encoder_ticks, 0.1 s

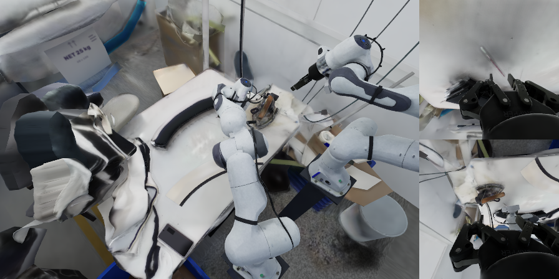R joints -3 -62 -8 -161 -3 126 -9, 347 -360 377, 46 1 -89, -2 100 0, 88. L joints -25 65 -25 -59 51 124 -81, 670 -169 32, 35 12 -93, -29 96 2, 46. Camera 17 525 1139, 42 -38 -83, -67 -74 0
2018,1341,1956,214,2011,3486,1944,88,1760,2790,1763,1375,2633,3461,1125,46

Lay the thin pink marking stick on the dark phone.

2018,1341,1956,214,2011,3486,1944,88,1771,2800,1753,1374,2623,3475,1137,46
